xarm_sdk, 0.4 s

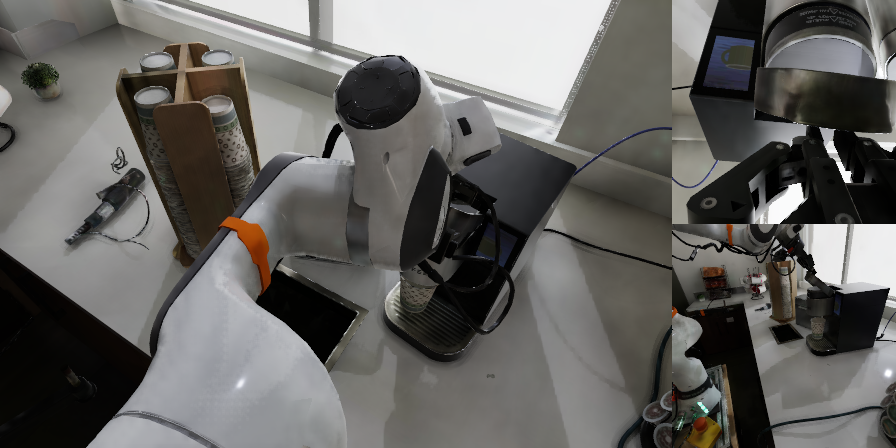R 630 47 413, 59 -13 -79, 18 98 -2, 17. Camera 139 -6 866, 61 27 -75, 41 -91 0
arm.set_servo_cartesian([630.3, 47.3, 412.7, -178.6, 37.4, 170.4])
arm.set_gripper_position(165)

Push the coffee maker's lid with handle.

arm.set_servo_cartesian([622.0, 55.2, 401.9, -179.8, 38.1, 172.2])
arm.set_gripper_position(173)
